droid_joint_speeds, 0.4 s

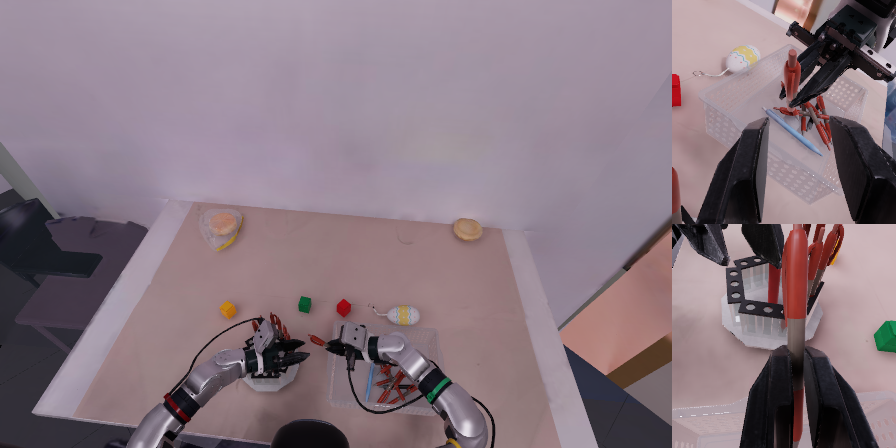R joints -81 -60 70 5 67 11 44, 330 -3 156, 16 89 -44, 99 -13 10, 8. L joints -44 76 -35 -13 -91 21 -31, 308 61 180, 37 -91 -20, -84 -42 35, 34. Camera -46 -31 991, 68 3 -73, 6 -100 1

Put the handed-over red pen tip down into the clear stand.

[0.00, 0.00, 0.00, 0.00, 0.00, 0.00, 0.00, 1.00, -0.40, -0.26, -0.06, 0.22, -0.03, 0.28, 0.12, 0.70]
